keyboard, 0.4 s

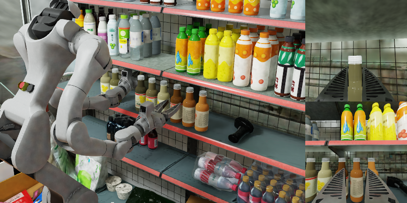R 92 664 1636, 62 -18 76, 77 0 -63, 60. L -53 668 2154, 47 -16 87, 88 0 -48, 41. Camera 822, 0 37 93, 100 0 0

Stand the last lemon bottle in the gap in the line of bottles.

L> r14 x4
